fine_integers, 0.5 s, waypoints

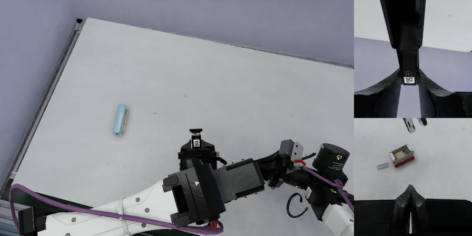R 296 -165 113, 19 96 -19, 96 -23 -16, 0. L 289 -7 216, 47 6 -88, -23 97 -5, 23. Camera 151 14 763, 34 7 -94, 21 -98 0
29592,-16467,11327,-15740,-10827,-11365,0,28897,-727,21603,-3278,26315,93,2342

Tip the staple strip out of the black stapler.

29595,-16470,11337,-15729,-10846,-11391,0,29358,183,21327,-3134,26524,799,0
